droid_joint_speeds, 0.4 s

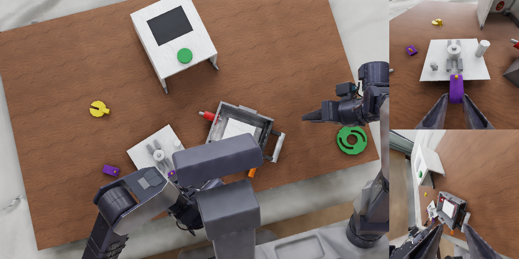R joints -20 84 -41 23 51 -2, 253 -288 190, 18 66 -73, -21 -70 -68, 33. L joints -67 125 -49 -4 52 -75, 196 66 65, 48 13 -87, 27 -96 1, 22. Camera 136 39 1342, 15 -4 -99, -28 -96 0

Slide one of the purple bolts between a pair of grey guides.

[0.00, 0.00, 0.00, 0.00, 0.00, 0.00, 0.65, 0.05, -0.02, 0.00, -0.03, -0.01, 0.07, 1.00]
